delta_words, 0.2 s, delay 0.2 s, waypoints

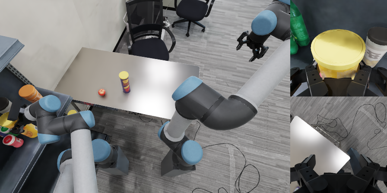R 524 609 600, 0 100 0, 45 0 -89, 85. L -637 735 265, -86 50 -13, -15 0 99, 62. Camera 1124, 0 87 49, 100 0 0

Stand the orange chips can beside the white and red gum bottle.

R right 0 tipaway 0 L right 0 tipaway 0 close 34
